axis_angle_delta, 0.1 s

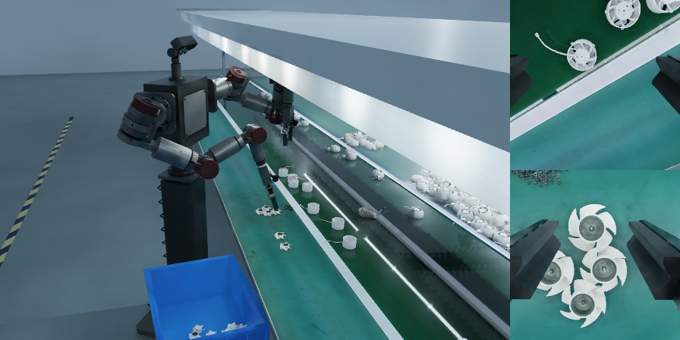R 397 3 46, 28 13 -95, 42 -91 0, 50. L 319 469 182, 1 0 -100, 0 -100 0, 83. Camera 934 -1742 871, -32 88 -34, 94 34 0

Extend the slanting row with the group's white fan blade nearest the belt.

right position: 0.1 0.1 -0.4; rotation: 0.30 0.84 0.46 0.2; gripper: 5.2
left position: 0.0 0.0 0.0
